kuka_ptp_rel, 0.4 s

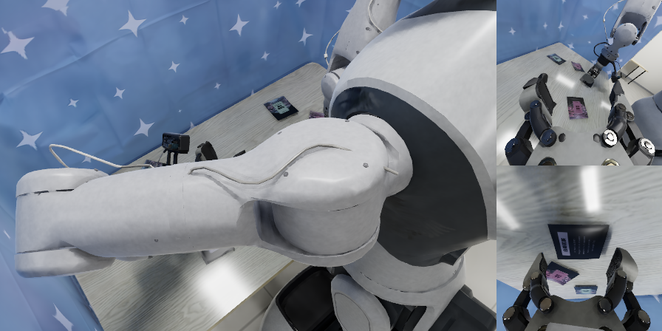R joints 24 -81 -70 -115 -75 -21 15, 258 -156 26, 1 0 -100, 21 98 0, 104. L joints 7 -37 51 -89 26 -36 61, 325 138 179, 25 -97 0, -84 -22 50, 93. Camera -101 425 833, 45 -37 -81, -63 -78 0

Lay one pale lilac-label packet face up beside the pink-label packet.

R: PTP_REL {A1 -2.11, A2 -0.48, A3 -0.27, A4 1.75, A5 -0.32, A6 0.46, A7 0.28}
R: GRIP(100.9)
L: GRIP(91.7)
